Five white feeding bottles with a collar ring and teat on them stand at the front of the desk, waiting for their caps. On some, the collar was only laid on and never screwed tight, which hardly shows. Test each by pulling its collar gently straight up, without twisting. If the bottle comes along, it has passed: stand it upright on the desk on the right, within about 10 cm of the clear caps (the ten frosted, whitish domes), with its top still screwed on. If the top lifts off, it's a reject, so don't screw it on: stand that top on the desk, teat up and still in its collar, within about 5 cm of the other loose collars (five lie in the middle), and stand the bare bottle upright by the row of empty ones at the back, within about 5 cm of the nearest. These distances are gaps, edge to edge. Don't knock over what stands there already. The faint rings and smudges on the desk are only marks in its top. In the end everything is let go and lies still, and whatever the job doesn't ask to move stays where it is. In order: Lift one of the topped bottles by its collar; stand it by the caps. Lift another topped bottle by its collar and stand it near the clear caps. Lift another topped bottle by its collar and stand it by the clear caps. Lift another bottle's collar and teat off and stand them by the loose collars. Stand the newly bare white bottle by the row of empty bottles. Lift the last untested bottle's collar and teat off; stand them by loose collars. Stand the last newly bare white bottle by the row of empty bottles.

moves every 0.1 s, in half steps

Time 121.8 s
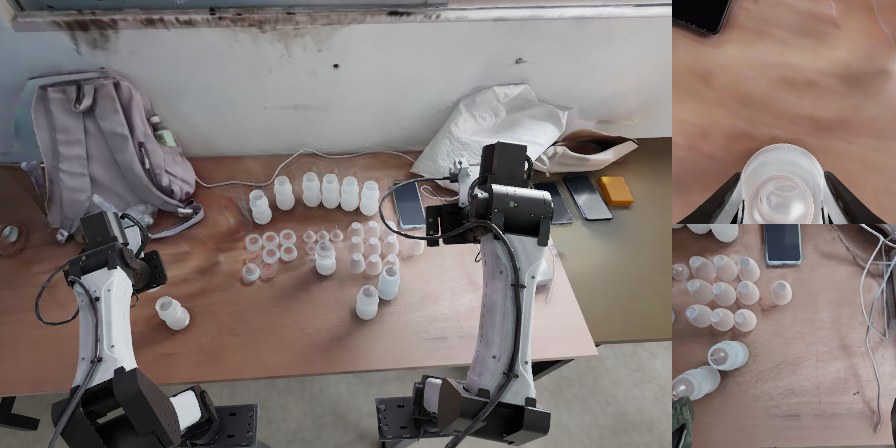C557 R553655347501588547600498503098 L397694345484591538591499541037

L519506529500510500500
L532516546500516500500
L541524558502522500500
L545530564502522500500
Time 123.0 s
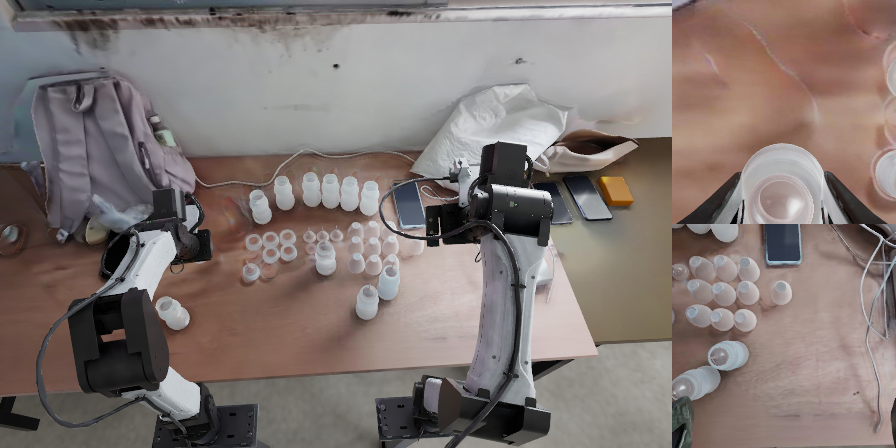C557 R553655347501588547600498503098 L416712371496591540599499513037

L544548554500514500500
L540552550502512500500
L536550546502510500500
L529540529500508500500
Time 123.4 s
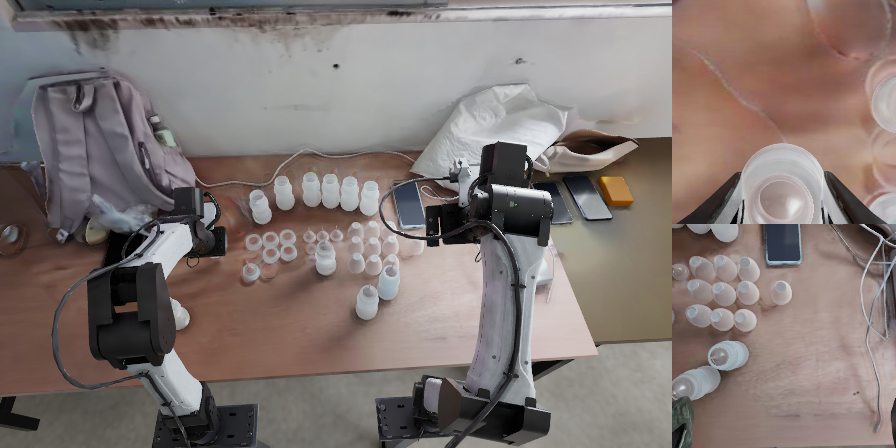C557 R553655347501588547600498503098 L421721379499592540600499507037

L523534521
L517530519
L515530517
L514528511502502500500
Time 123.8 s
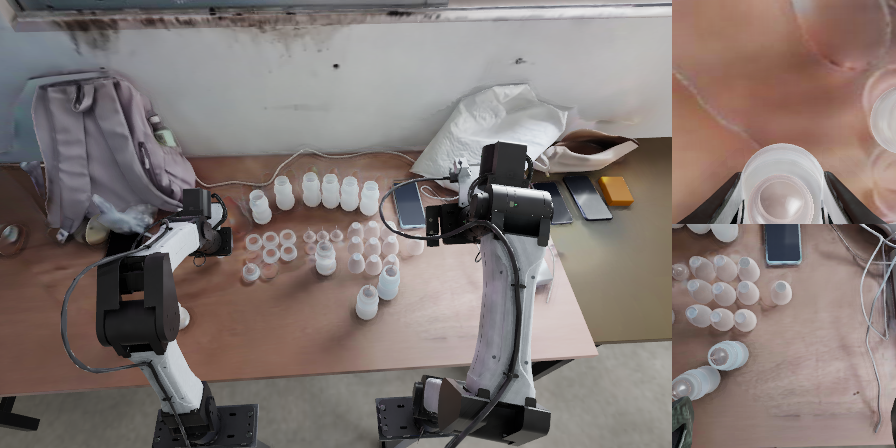C557 R553655347501588547600498503098 L423726382499591541600499505037

L512526505
L510526500
L508532494
L509536488
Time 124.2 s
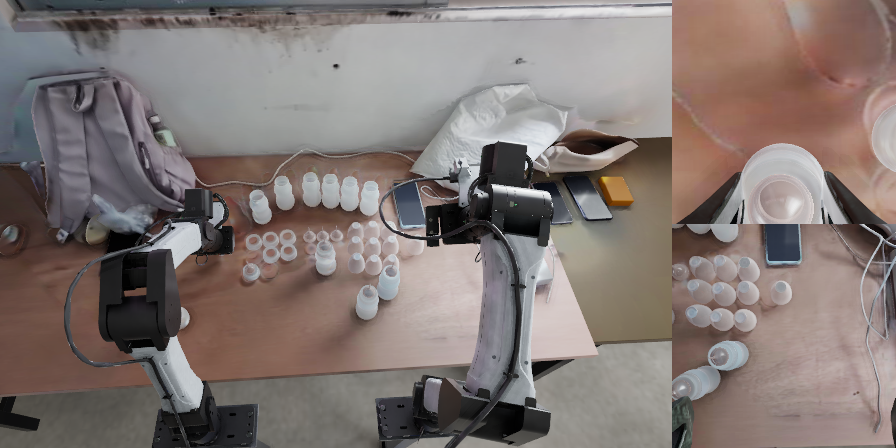C557 R553655347501588547600498503098 L423727384499590543600499505037

L509538484
L509540480494502500500
L509536478492502500500
L509532478492502500500
